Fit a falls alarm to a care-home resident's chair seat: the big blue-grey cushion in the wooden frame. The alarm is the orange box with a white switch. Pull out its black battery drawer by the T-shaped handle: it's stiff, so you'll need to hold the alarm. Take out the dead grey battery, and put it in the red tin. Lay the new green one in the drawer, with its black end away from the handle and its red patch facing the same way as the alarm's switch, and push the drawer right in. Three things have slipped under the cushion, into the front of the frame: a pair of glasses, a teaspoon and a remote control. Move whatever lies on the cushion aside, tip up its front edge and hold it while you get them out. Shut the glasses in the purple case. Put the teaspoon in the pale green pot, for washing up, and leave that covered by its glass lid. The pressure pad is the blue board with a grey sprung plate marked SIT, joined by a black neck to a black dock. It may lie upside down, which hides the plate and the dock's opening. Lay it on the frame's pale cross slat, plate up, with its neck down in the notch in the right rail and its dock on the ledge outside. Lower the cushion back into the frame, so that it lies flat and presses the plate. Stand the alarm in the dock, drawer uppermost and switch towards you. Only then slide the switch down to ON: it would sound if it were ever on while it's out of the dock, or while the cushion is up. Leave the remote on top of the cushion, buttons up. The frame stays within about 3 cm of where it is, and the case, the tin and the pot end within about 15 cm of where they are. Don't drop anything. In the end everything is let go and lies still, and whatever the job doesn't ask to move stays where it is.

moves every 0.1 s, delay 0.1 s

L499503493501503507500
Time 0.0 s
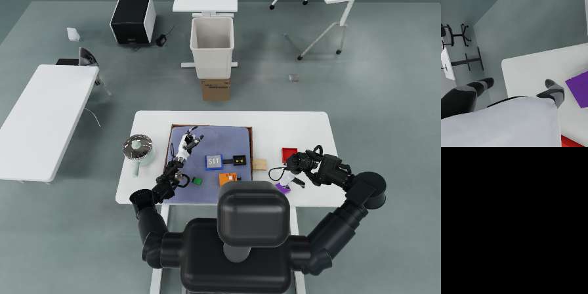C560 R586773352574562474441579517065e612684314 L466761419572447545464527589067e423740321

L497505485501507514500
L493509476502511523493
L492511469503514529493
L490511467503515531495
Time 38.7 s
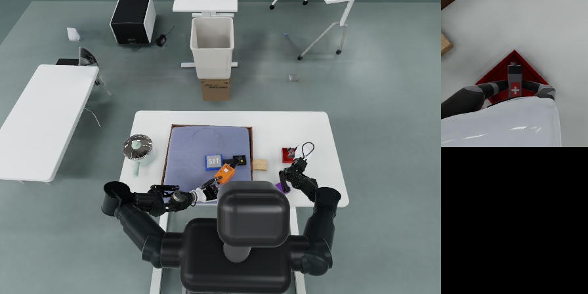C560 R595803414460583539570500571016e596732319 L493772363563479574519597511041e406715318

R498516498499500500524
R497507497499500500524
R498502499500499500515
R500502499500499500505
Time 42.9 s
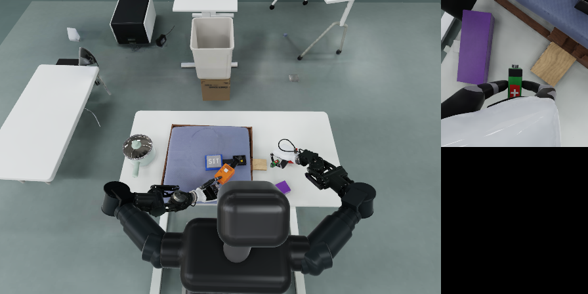C560 R563781388483595475441510580017e614705315 L493772363563479574519597511041e406715318

R443453498499482499490
R440462496499485499490
R437470496500488499490
R432481493500490500490
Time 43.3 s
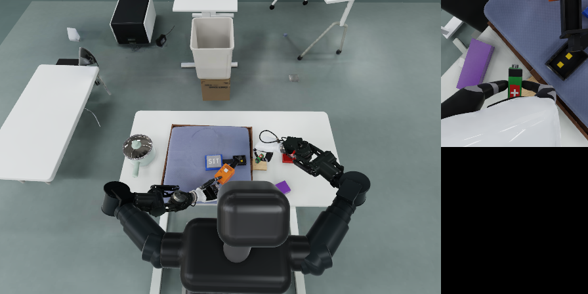C560 R541766386491595469425514565017e607699322 L493772363563479574519597511041e406715318

R429489491501493501490
R444501491500495501490
R460509491500495501490
R481507496
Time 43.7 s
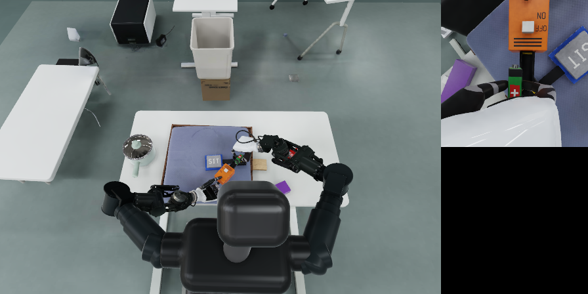C560 R518763383493595469420513559017e596699329 L493772363563479574519597511041e406715318

R493502498
hold
hold
hold
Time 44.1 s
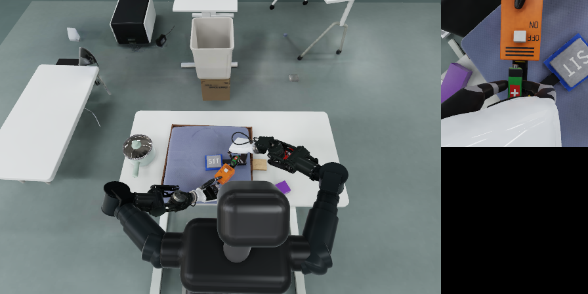C560 R515765382493595469419513558017e593700330 L493772363563479574519597511041e406715318

hold
R498500500
R498502499501500499490
R499505499
R498507498
R499510499
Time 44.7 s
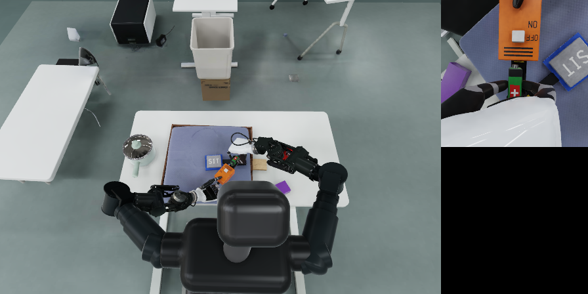C560 R514766382494595470419513558017e593701330 L493772363563479574519598511041e406715318

R501512499
R502513500
R501511501
R501508501
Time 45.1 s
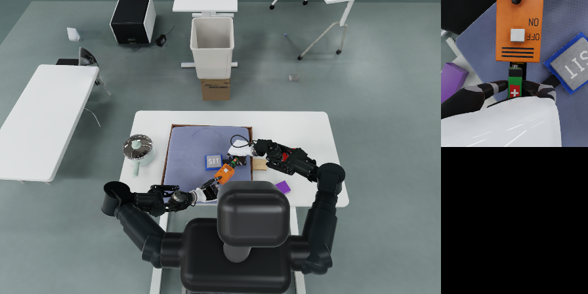C560 R514770382494595470419513557017e593703331 L493772363563479574519598511041e406715318

R500504502501500500490
R500503502502500501490
R500504502502501502490
R501504501502501503490
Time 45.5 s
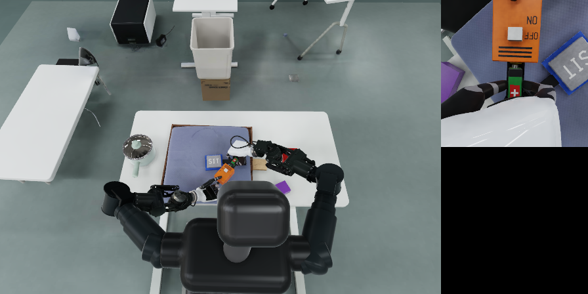C560 R513771383492595471419511557016e592704330 L493772363563479575519598511041e405715318

R501504500503500504490
R502504499504501504490
R502504499504501505490
R502502499502500503490
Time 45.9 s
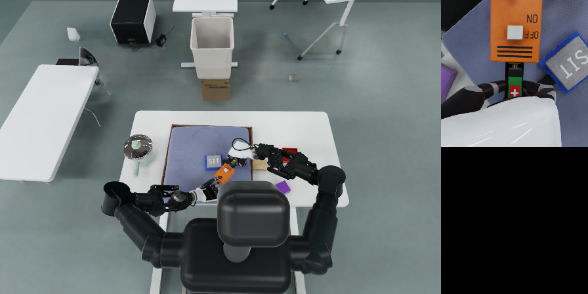C560 R513772383487596476419503558016e594706329 L493772363563479575519598511041e405715318

R502502499
R502501500
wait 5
R501501500500501500524
R501501500500501500524
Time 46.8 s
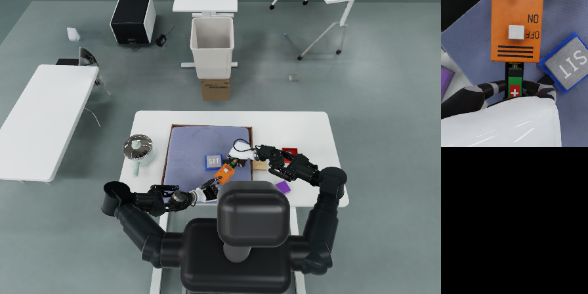C560 R513773383485596477419501558017e596707329 L493772363563479574519598511041e406715318

R500501500500500500515
R498499499500499500505
R499495500
R500490501
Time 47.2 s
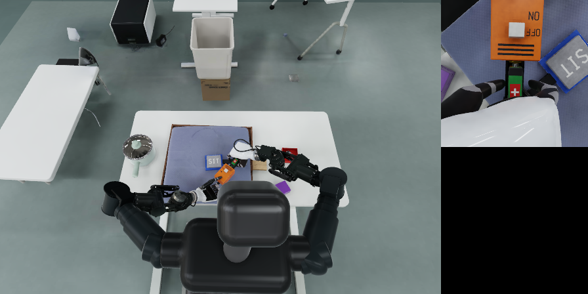C560 R514773383485596477419501558030e596707329 L493772363563479574519597511041e406715318

R503479506
R505470511
R512477521502501501500
R517488527
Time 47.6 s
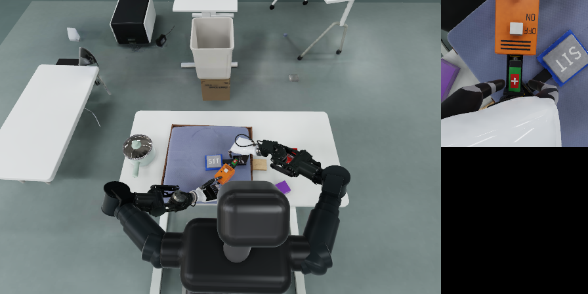C560 R516765386485596477418501558030e596704329 L493772363563479574519597511041e406715318

R514507519499503501500
R506521508498503501500
R501518499
R499506498
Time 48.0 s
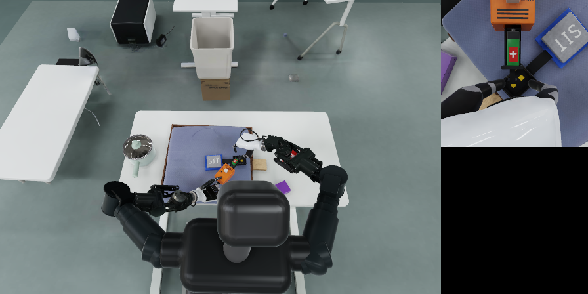C560 R521769392484596477421501561030e595705329 L493772363563479574519597511041e406715318

hold
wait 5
R498508498
R497516496
R498517495
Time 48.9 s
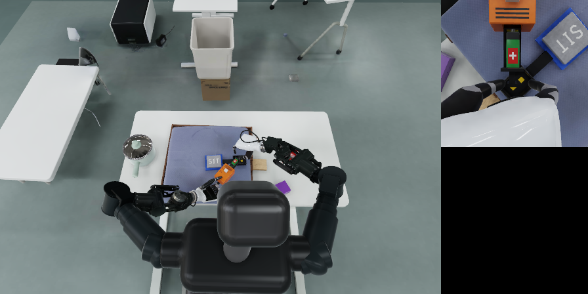C560 R520771391483596477420500561030e595707329 L493772363563479574519597511041e406715318

R498513497
R500507499500501500467
R500503499500501500467
R501501500500500500493
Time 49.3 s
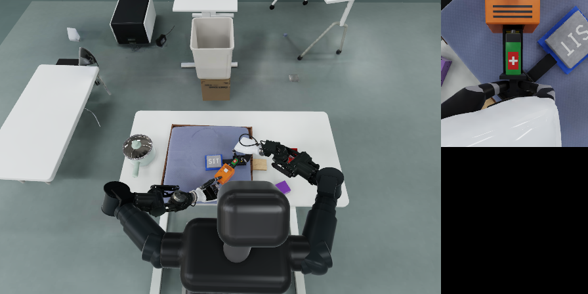C560 R519775390483596477421500561009e594709329 L493772363563479574519597511042e406715318

hold
hold
hold
hold
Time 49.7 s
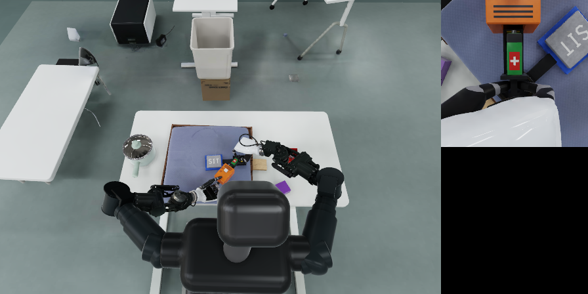C560 R519775390483596477421500561007e594709329 L493772363563479574519597511042e406715318

hold
R499500498
R497500496
R492500489
R486500483
R484500480
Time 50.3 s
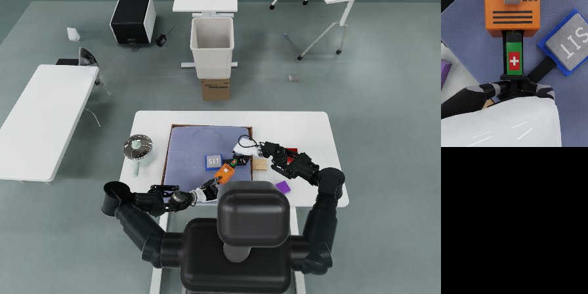C560 R518775388483596478421500562007e595709329 L493772363563479574519598511042e406715318

R484500479
R484499480
R484499480
R488499485
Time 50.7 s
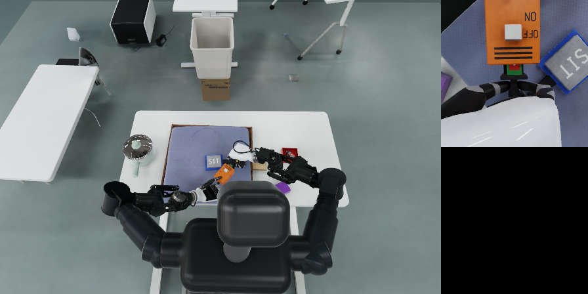C560 R512775381483596478421500562007e596709328 L493772363563479574519598511041e405715318

R491499489
R494499492
R495499495
R496499495
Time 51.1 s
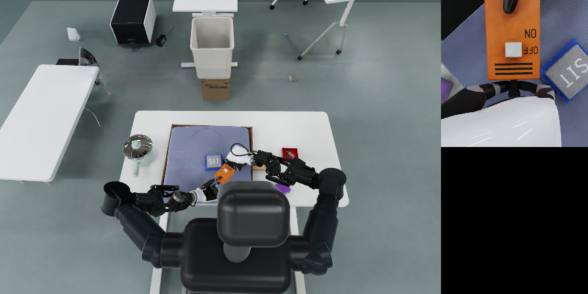C560 R510775379483596478421501562007e596709328 L493772363563479574519598511041e405715318

R496499495
R496499496
R496499496
R496499495
R496499495
R496499496499499501532
R497499497499499501532
R499500499499499500518
R501500501499500500506
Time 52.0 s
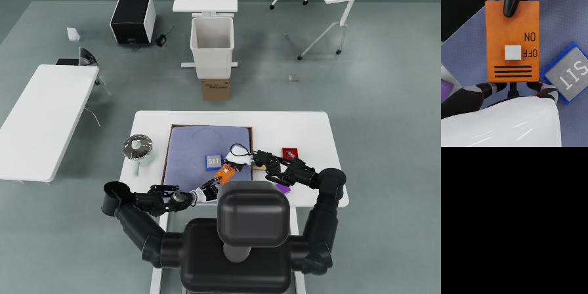C560 R510775378483596477421501561027e596709328 L493772362564479574519598511041e405715318

R503489504
R504478506
R520464505492502499511 L509496501504506503490
R536458501482504498510 L517491502507511506490
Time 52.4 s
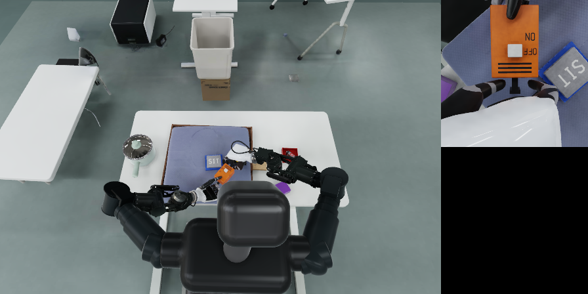C560 R511770378483595472421504561031e597705328 L493771363565479573519598512041e406714319

R548452504478506498516 L530484503512518510490
R553451503475507497514 L538479505515523513490
R549458504476509500518 L533481505513519510490
R542465504478511504514 L524485504510514507490
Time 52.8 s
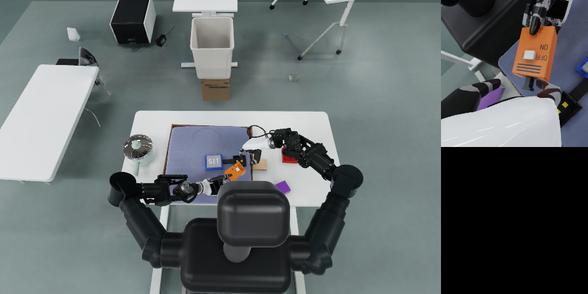C560 R530753375483579441425529560049e601695325 L505764366584479550509596525041e412710325

R534481504480515510510 L512494501505507504490
R527492506483518514506 L504499500
R520511506486522519500
R513520508490526524500 L500502499
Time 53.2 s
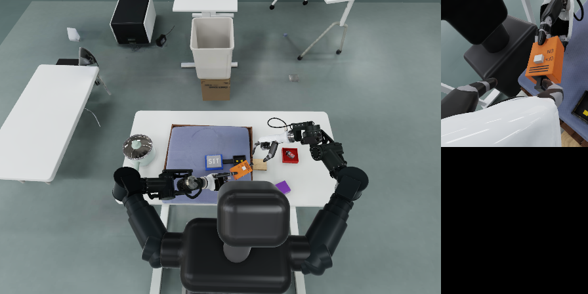C560 R541745376457554428433534566059e606696322 L510761367589480541507595531041e416707328

R515530500488528521500
R515532495486528519500 L499502499
R520526480481527510500
R525522467476525502500
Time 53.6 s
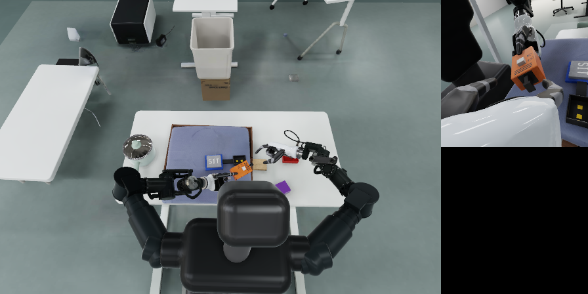C560 R544753376419523447454530583059e617705312 L510761367589480541507595531041e416707328

R526512462472521497500
R524510460467518495500e515471469
R507509480468514501500e502485495
R490506502470512507500
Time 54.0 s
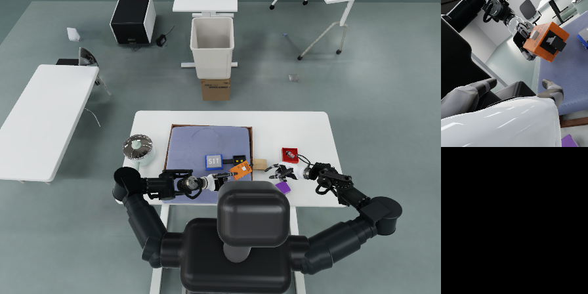C560 R551760361406504467479568571059e624700300 L510761367589480541507595531041e416707328

R471513519468510514500
R460517530468509519500
R463517525476506516500
R470515517482503511500
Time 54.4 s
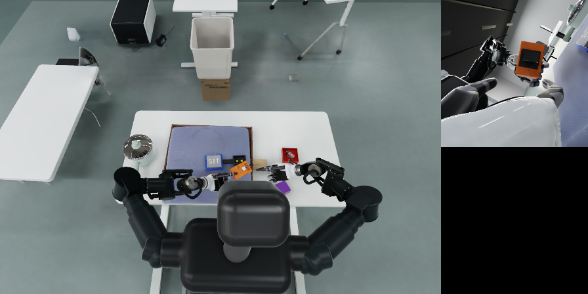C560 R541764370404473488470588538059e617706311 L510761367589480541507595531041e416707328

R485508509490502506500e482507517
R494503502e493498508
R498496503
R500498502
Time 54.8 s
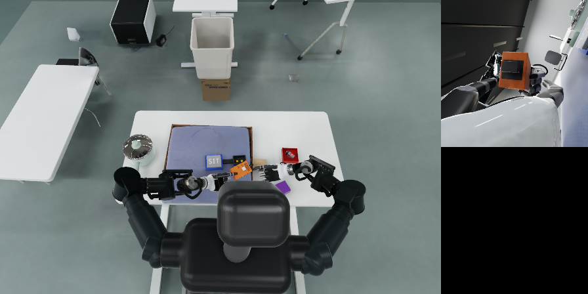C560 R535767372407464494464589528059e611710318 L510761367589480541507595531041e416707328

hold
hold
R492496500
R484492499
R479490498500500499500
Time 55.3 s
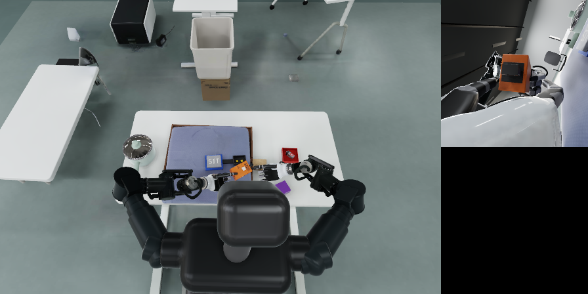C560 R533766373407465495465589528059e610710318 L510761367589480541507595531041e416707328

R479490499e493486508
R487493499500499500460e493487508
R494493502502499500460
R499498501501500500464
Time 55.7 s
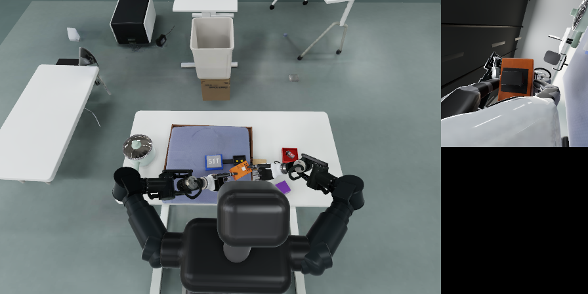C560 R527763372406466495466590527040e609706320 L510762367589481541507595531041e416707328

R500499501500500500465
R500499501500500500465
R500499501500500500465e498495502
Re498495502
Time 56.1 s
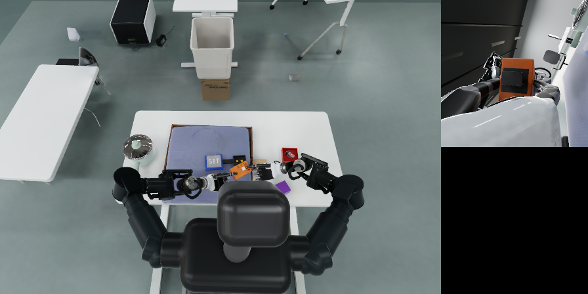C560 R527763372406466494466590527040e608705321 L510762367589481541506595531041e416707328

R500498501
hold
hold
hold
L501499500499501500529
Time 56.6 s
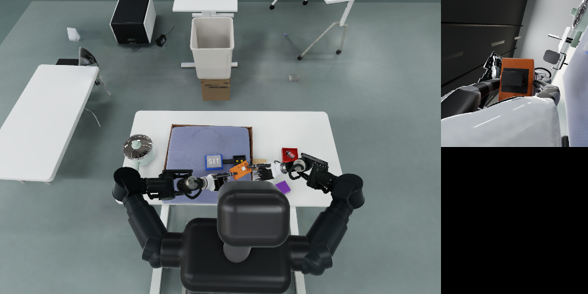C560 R527763372406466494466590527040e608705321 L510762367589480541507595531041e416707328

L501499499499501500529
L500500499500500500518
L498502501500499501505
L492504499
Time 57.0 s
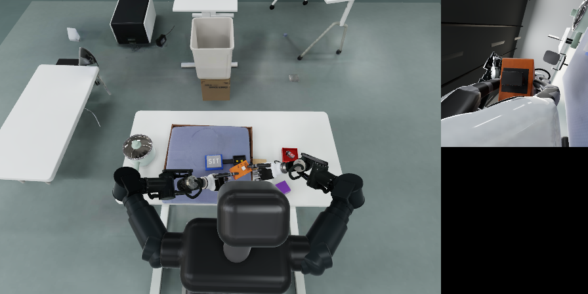C560 R527763372406466495466590528040e608704321 L511761366589480540508595531059e415707328

Re496492504 L487504496
R509502509505499494490e494486506 L478506492
R515498520511497487490 L472506489
R531503532516496478490 L481505493
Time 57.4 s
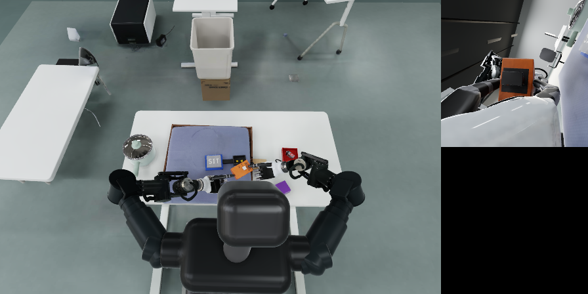C560 R530764374404472492471590531040e606701322 L504762364589480540507595531059e412706325

R540505540520495471490 L493502498
R540506545522496469490
R535507544522495470490
R530513543522495471490
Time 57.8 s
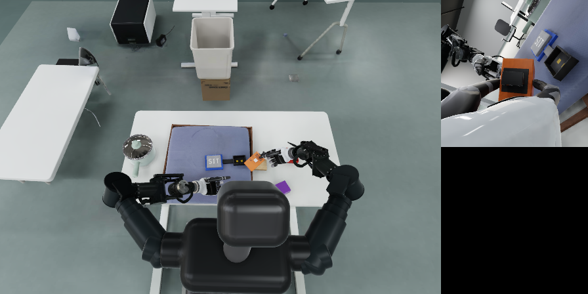C560 R546769390403518483505583556040e602695325 L501763363589481541507595530059e409706323

R526518542523496471490
R522524540522496470490e472502515
R519528539522496470490e468511516
R514527537521495472490
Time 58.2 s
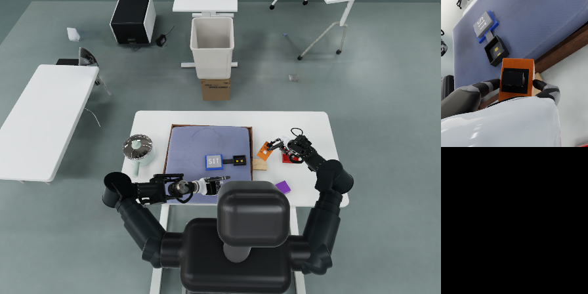C560 R561779412426567496535544583040e591696330 L501763363589481541507595530059e409706323

R514531533519496473490
R508531519512498483490
R499530505504498493490
R502519500500498496490
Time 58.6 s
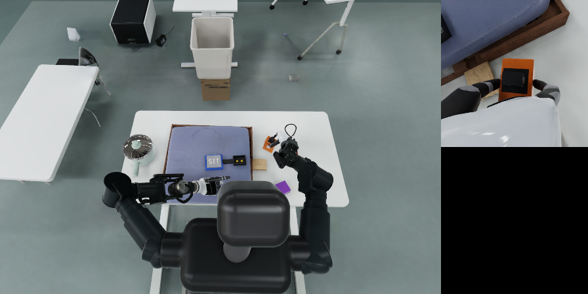C560 R565789421444582508540519589040e582705334 L501763363589481541507595530059e409706323

R503506500
R502500501
R502500501
R503500500
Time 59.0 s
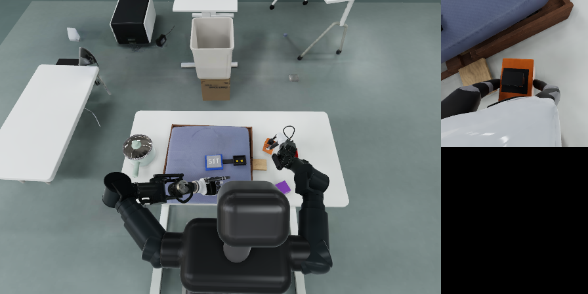C560 R565792421445583507540519590040e580709334 L501763363589481541507595530059e409706323

R503500500
R502499501
hold
hold
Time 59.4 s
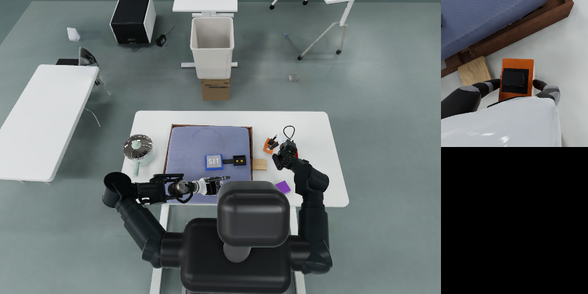C560 R565792421446584507540518590040e580709334 L501763363589481541507595530059e409706323

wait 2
R499505500
R499510500
R499511499499500501490
R499509498
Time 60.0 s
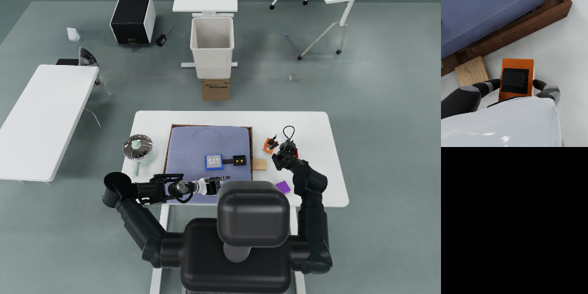C560 R565794422446584507539518590040e579711334 L501763363589481541507595530059e409706323

R500505499499501500530
R500503499499501500530
R499501500500500500520
R499502498499500500506
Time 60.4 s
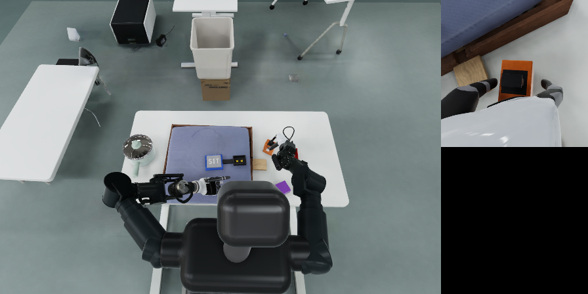C560 R565794422446584507540518590057e579712334 L501763363589481541507595530059e409706323

R499503498
R500502499
hold
hold
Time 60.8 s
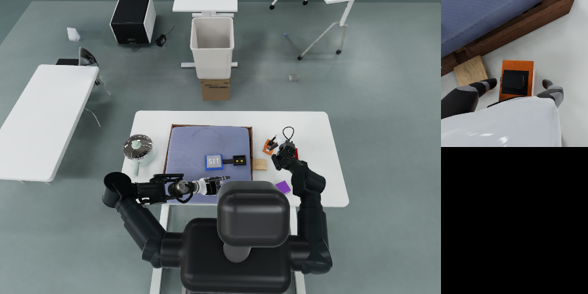C560 R565795422446584507540519590059e579711334 L501763363589481541507595530059e409706323

hold
R505490499
R509479498
R514467500
R515463500502499500500
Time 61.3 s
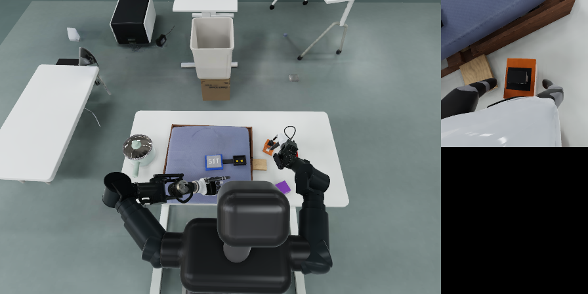C560 R567791420445583505540520589059e582707334 L501763363589481541507595530059e409706323

R493466486507491504500
R471471472511484507500
R459484464510482508500
R455492466510482508500e520502491
